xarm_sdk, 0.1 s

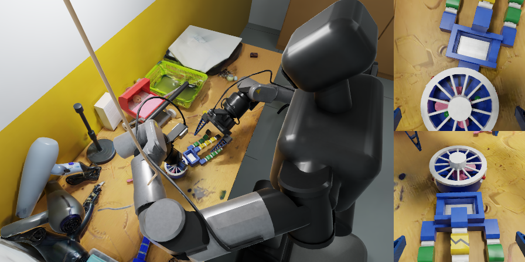R 332 -19 72, 35 74 -58, 90 -43 0, 101. L 395 112 90, -8 -41 -91, -98 18 0, 101. Camera 118 469 866, 27 -53 -81, -89 -45 0
right.set_servo_cartesian([331.8, -19.4, 71.8, -179.7, -54.9, 64.4])
right.set_gripper_position(850)
left.set_servo_cartesian([394.9, 111.8, 89.8, 179.8, -24.9, -100.5])
left.set_gripper_position(850)

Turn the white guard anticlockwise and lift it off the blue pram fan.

right.set_servo_cartesian([331.8, -19.3, 71.8, -179.7, -54.8, 64.2])
right.set_gripper_position(816)
left.set_servo_cartesian([394.4, 111.2, 89.0, 179.9, -24.9, -100.8])
left.set_gripper_position(819)
